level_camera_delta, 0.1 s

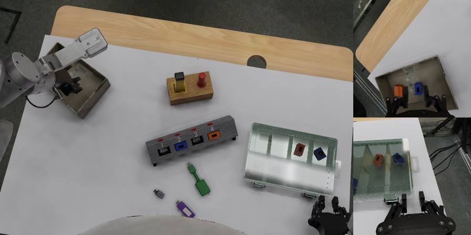R 338 906 36, 18 54 82, 98 0 -21, 22. L -240 847 318, 14 91 39, 56 26 -79, 27. Camera 944, 0 97 25, 100 0 0

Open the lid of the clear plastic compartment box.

R501492502500500500498 L500500500500500500501
